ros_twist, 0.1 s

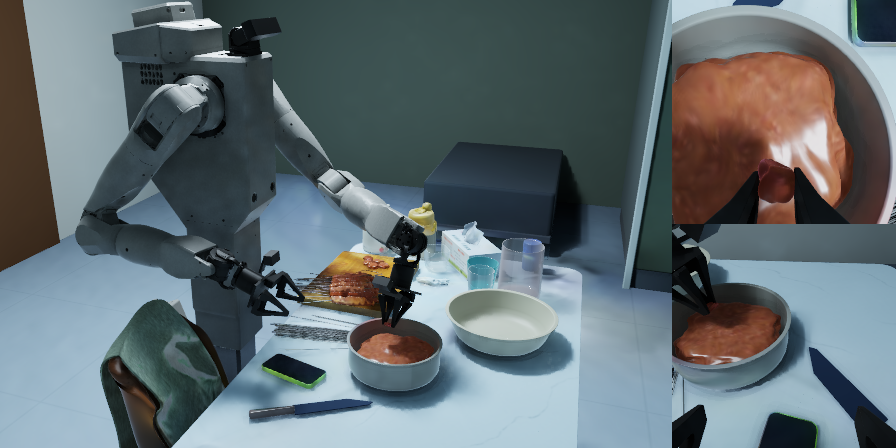R 381 -349 189, 94 -1 -34, -1 -100 2, 89. L 590 -225 119, -11 -47 -87, -97 25 -1, 21. Camera 976 -1648 915, -33 88 -34, 94 35 0

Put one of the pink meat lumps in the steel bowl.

right_twist: {linear: {x: 0.000, y: 0.000, z: 0.000}, angular: {x: 0.00, y: 0.00, z: 0.00}}
right_gripper: {position: 0.089}
left_twist: {linear: {x: 0.019, y: -0.017, z: -0.066}, angular: {x: 0.02, y: 0.02, z: 0.03}}
left_gripper: {position: 0.018}
